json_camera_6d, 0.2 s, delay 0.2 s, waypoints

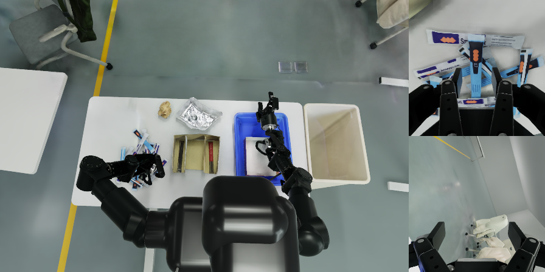R 292 -186 1255, -2 -90 43, 36 -41 -84, 87. L -263 157 1272, -15 20 97, -53 81 -25, 42. Camera 1351, 0 -30 -95
{"right": {"position": [0.292, -0.186, 1.255], "rotation": [-0.934, -0.138, -0.330, 0.357, -0.408, -0.840], "gripper": 0.087}, "left": {"position": [-0.263, 0.157, 1.272], "rotation": [0.836, 0.548, 0.014, -0.528, 0.811, -0.254], "gripper": 0.042}}

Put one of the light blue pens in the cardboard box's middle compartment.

{"right": {"position": [0.292, -0.186, 1.255], "rotation": [-0.934, -0.138, -0.330, 0.357, -0.408, -0.840], "gripper": 0.087}, "left": {"position": [-0.263, 0.167, 1.305], "rotation": [0.840, 0.542, -0.004, -0.524, 0.811, -0.259], "gripper": 0.043}}
